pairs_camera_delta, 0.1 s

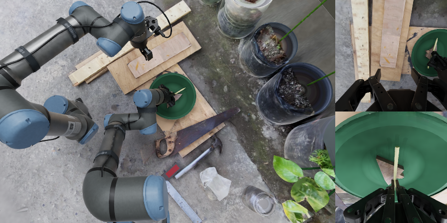R 27 -89 1175, 43 -11 90, -52 -84 15, 5. L -120 -278 1031, 0 17 99, 64 76 -13, 77. Camera 1202, 0 -17 -99

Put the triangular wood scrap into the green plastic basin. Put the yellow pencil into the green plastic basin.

R: position x=+0 y=+1 z=+2 rotation rx=-0.2 ry=+0.0 rz=+0.0 grip=-1 | L: position x=+0 y=+0 z=-1 rotation rx=+0.1 ry=+0.0 rz=+0.0
